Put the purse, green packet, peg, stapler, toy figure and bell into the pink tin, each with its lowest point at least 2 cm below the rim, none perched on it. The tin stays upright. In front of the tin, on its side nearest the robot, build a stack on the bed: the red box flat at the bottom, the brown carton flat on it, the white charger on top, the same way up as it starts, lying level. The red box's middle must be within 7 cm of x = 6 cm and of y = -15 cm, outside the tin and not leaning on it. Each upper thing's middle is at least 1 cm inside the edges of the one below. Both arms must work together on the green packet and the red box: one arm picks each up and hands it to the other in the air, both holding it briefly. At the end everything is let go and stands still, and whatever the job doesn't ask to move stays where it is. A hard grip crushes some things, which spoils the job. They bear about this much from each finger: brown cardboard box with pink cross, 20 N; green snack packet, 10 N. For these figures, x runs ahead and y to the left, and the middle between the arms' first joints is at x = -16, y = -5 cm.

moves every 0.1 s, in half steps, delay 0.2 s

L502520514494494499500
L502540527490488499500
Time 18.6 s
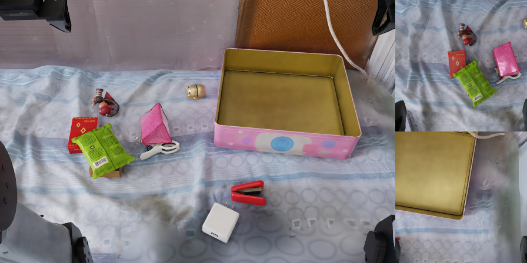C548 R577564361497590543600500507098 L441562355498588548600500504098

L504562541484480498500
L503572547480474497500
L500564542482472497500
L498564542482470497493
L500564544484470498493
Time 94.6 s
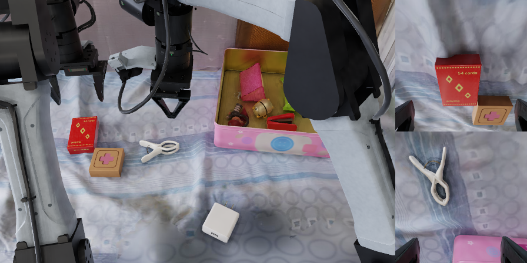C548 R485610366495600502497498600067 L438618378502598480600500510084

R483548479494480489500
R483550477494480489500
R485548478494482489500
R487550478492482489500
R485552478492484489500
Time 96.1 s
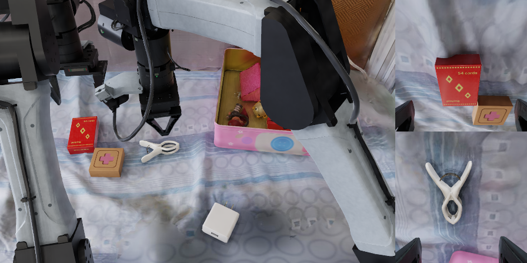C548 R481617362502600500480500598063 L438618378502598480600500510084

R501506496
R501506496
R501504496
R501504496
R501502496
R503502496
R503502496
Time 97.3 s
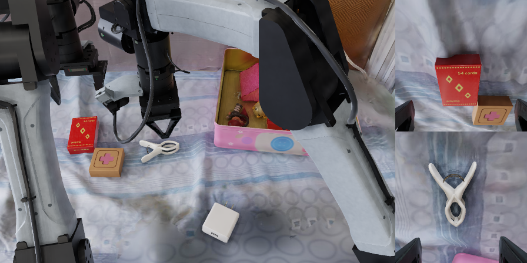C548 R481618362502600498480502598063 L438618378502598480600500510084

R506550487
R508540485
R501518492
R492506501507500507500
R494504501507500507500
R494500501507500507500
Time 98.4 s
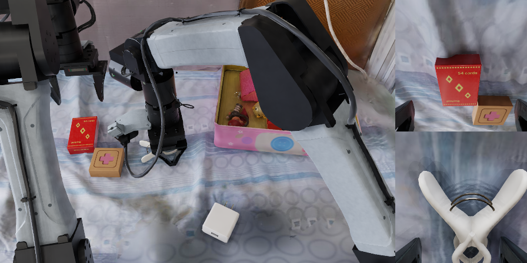C548 R484636359505600496479505598063 L438618378502598480600500510084

R493498503505502505500
R493498503
R493498503
R493498503502500500495
R493498503502500500495
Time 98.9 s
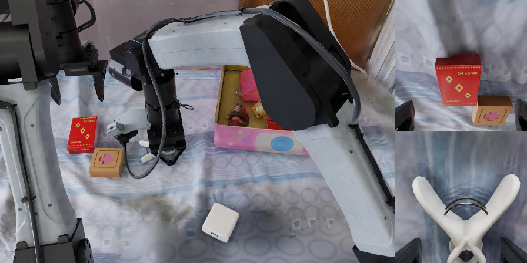C548 R483636359503600498479503598062 L438618378502598480600500510084

R493496503504500501492
R493496503504500503492
R493498503502500500492
R495498503502502500492
R495496503502502500492
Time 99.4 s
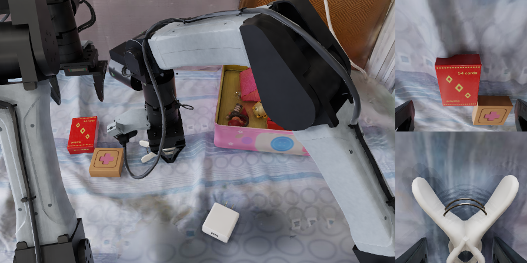C548 R483636359503600498479503598050 L438618378502598480600500510084

R495498503502502500492
R497498504502502500492
R497498504502502500492
R497498504502500500492
R497498504502500500492
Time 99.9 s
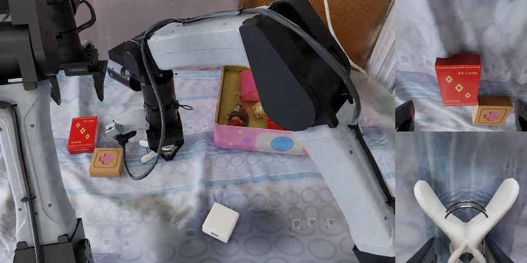C548 R483636359503600498479502598035 L438618378502598480600500510084

R497498504502500500492
R499498504502500500492
R499498504502500500492
R499498504502500500492
R499498504500500500495
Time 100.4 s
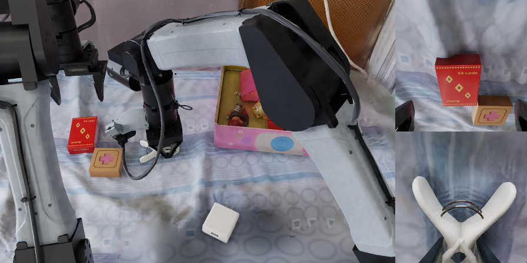C548 R482636359503600498479502598025 L438618378502598480600500510084

R500498502500500500495
R502498502500500500506
R502500500
hold
hold
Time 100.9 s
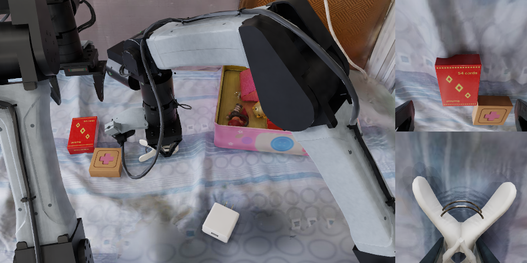C548 R482636360503600499479502598024 L438618378502598480600500510084

R502472500
R502444500
R497404504
R495376505503504505500
R524378516507506505500
R553392524507510505500
R581424524506510503500
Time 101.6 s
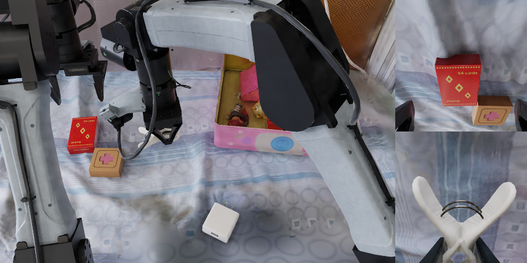C548 R483621359505600497479504598024 L438618378502598480600500510084

R590440535509510505500
R597458526507506505500
R596474520504502501500
R597482516502502500500
R597484516502502500500
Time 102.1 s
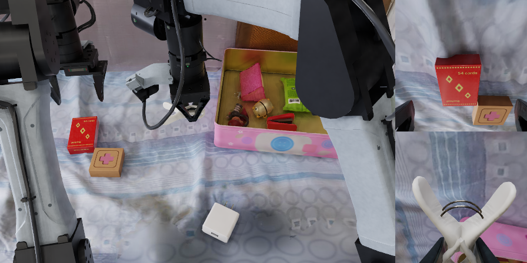C548 R499613364506600498488503599024 L438618378502598480600500510084

R597482516
R597482516504500501500
R595482516504500501500
R597484514504500499500
R595486514504500501500
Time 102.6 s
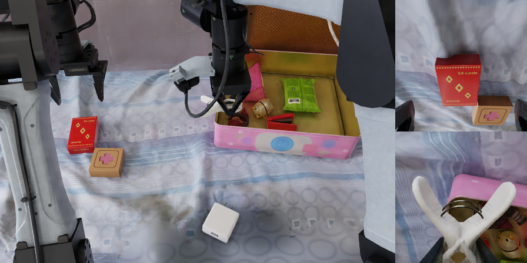C548 R517613369507600497493504600024 L438618378502598480600500510084

R595486512504500501500
R595486512504500499500
R596486510
R596486510504498499500
R596488510502498498500
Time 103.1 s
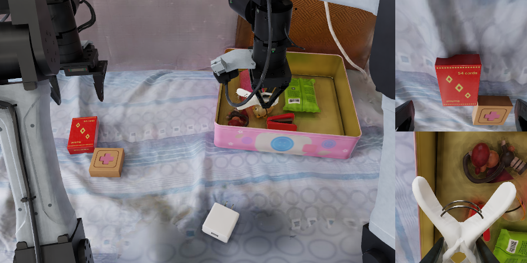C548 R535612373508600497498503600024 L438618378502598480600500510084

R596488510502498498500
R594490510502498498500
R590500507502498498500
R588512507504500499500
R585520502502500498500
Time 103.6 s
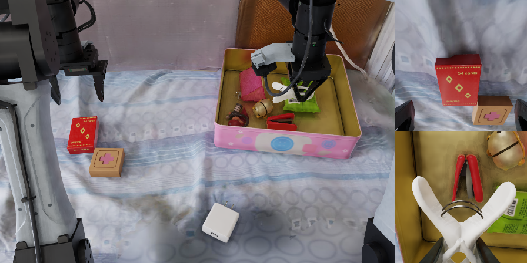C548 R554612378509600497503503600024 L438618378502598480600500510084

R563540495
R542556492500498498500
R525564483
R517548480494496499500
R515544482494498499500
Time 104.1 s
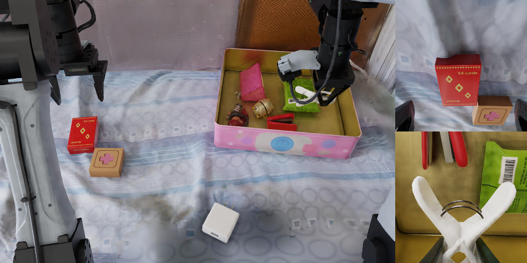C548 R564621381509600500505499600024 L438618378502598480600500510084

R514546484494500499500
R513548482492500499500
R511542479492500499500
R511536481494500499500
R511532481494500499500
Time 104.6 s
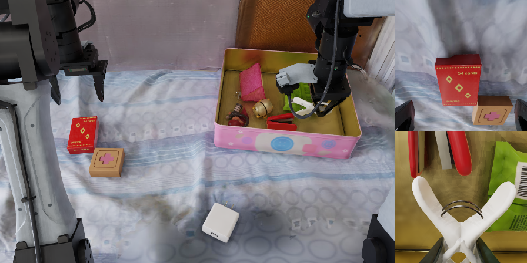C548 R565628381509600500505500600024 L438618378502598480600500510084

R513532480492500499500
R513532480492500499500
R513532482494500499500
R511532481494500499500
R509530479492500499500
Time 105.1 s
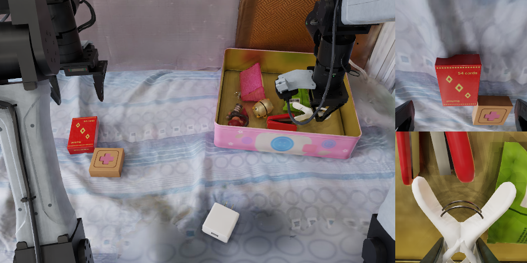C548 R565630381509600500505499600024 L438618378502598480600500510084

R509526477492498499500
R509526477492498499500
R509526477492498499500
R507524477490500499500
R507520477490500499500
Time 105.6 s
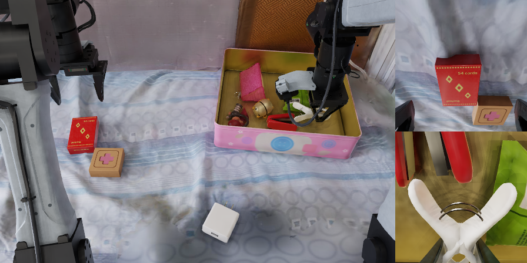C548 R566632382509600502505498600025 L438618378502598480600500510084

R505516482492498499500
R503508490
R501492504
R501486510
R501486510
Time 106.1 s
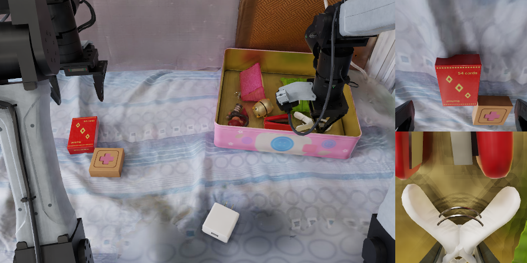C548 R567636378510599496504504600025 L438618378502598480600500510084

R501486510
R501486510
R499486510
R499486510
R499488510
R499488508
R499490506
R499492506
R499494504
hold
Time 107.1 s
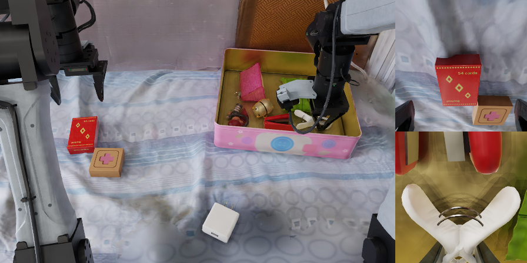C548 R567635379510599498505502600024 L438618378502598480600500510084

hold
hold
R500500498500500500514 L497528493
R500500498500500500508 L494558485
L497550479
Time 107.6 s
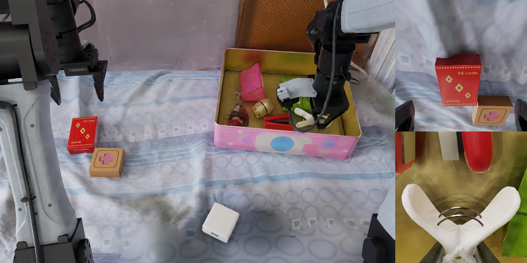C548 R567634379510599498505502600029 L438619378502598481600500510084

R500502498500500500505 L496550475
R500504498500500500507 L494556485
R500504498 L497544481
R498474498500502502500 L497532481
R497444495 L496528489
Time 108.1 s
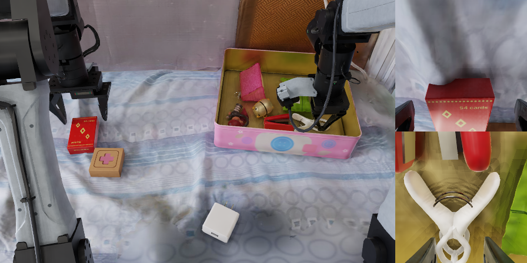C548 R567634379510599498505501600039 L438633375502598480599500510084

R497446506 L495520491
R488434514509504509500 L497510492
R480432501504506515500 L496502497
R472426496501508520500 L496502499
R449436490506512529500 L496502499500502500495
